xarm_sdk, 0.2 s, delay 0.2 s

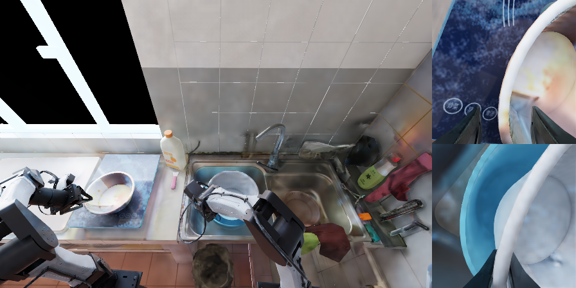R 288 -38 182, 36 -11 -93, 68 -65 35, 9. L 236 474 279, 34 -23 -91, 48 -79 38, 44. Camera -54 -65 964, 68 5 -73, 7 -100 0
right.set_servo_cartesian([288.4, -38.4, 182.1, 159.5, -9.0, 49.7])
right.set_gripper_position(76)
left.set_servo_cartesian([235.8, 474.5, 278.8, 157.7, -9.0, 34.7])
left.set_gripper_position(384)

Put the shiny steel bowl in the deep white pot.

right.set_servo_cartesian([301.1, -37.3, 127.0, 161.3, -10.8, 49.1])
right.set_gripper_position(0)
left.set_servo_cartesian([240.7, 476.3, 266.5, 158.1, -9.4, 34.8])
left.set_gripper_position(349)
